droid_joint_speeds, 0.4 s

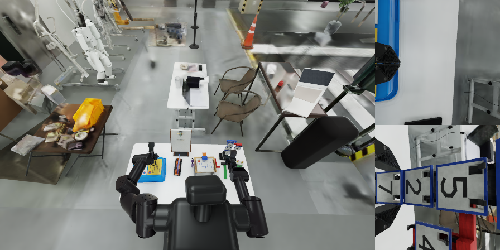R joints -9 -19 8 -79 -24 21 -8, 591 -325 162, 84 -7 -53, -9 -100 0, 56. L joints -36 39 -42 -64 67 41 19, 566 357 114, 50 2 -86, 5 -100 0, 0. Camera -81 67 1420, 62 -1 -79, 1 -100 2

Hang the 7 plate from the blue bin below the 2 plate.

[-0.05, 0.02, 0.14, 0.42, 0.04, -0.64, 0.04, 0.58, 0.00, 0.00, 0.00, 0.00, 0.00, 0.00, 0.00, 1.00]
